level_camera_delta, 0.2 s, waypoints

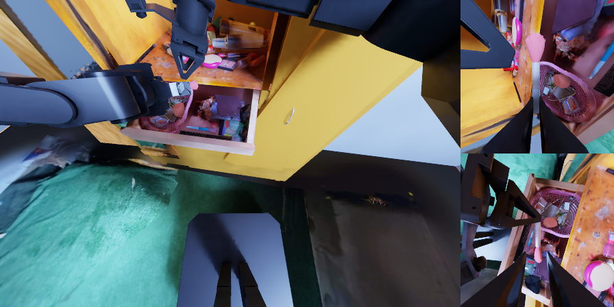R -115 176 343, -42 91 1, -14 -7 99, 34. L -184 219 332, 4 48 88, 9 87 -48, 9. Base. Camera 247, 0 87 50, 100 0 0

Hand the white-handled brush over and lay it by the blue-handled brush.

R494502501500500500501 L501503497500502501491 B500500500
